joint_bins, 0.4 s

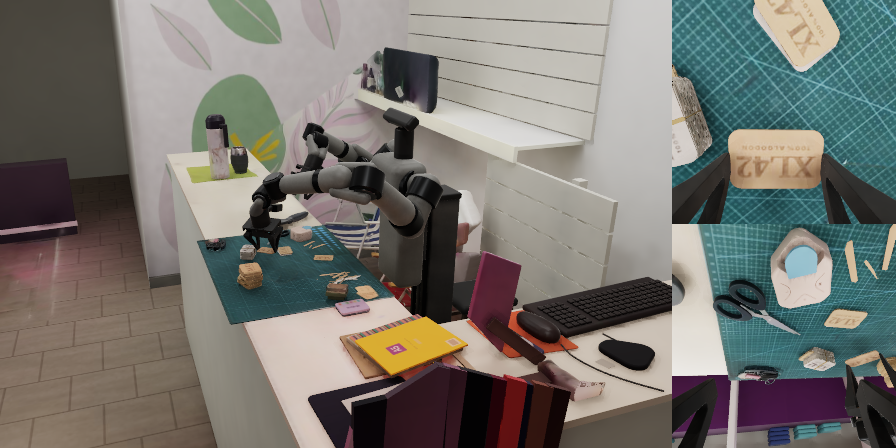R joints 49 82 110 -139 31 -71 -90, 256 -214 150, 47 17 -87, -16 98 10, 89. L joints 49 167 89 -100 58 8 -74, 425 -28 52, -19 -18 -97, -74 67 2, 57. Camera 836 1696 771, -33 -88 -34, -94 35 0

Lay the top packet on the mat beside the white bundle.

128 128 128 128 128 128 128 254 131 134 116 146 128 115 126 143
